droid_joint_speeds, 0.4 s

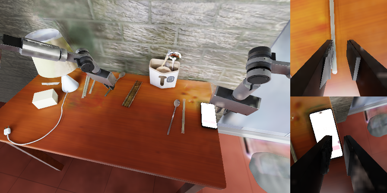R joints -4 42 18 -103 64 88 97, 583 -289 100, 32 -12 -94, -35 -94 0, 19. L joints -19 47 34 -77 -96 38 -40, 751 298 40, 33 -10 -94, -32 -95 -1, 22. Base. Head 6 48. Camera 174 4 621, 66 9 -74, 12 -99 -2

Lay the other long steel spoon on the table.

[0.00, 0.00, 0.00, 0.00, 0.00, 0.00, 0.00, 0.75, -0.01, -0.07, 0.04, -0.03, -0.02, -0.03, 0.03, 0.70, 0.000, 0.000, 0.000, 0.00, 0.00]
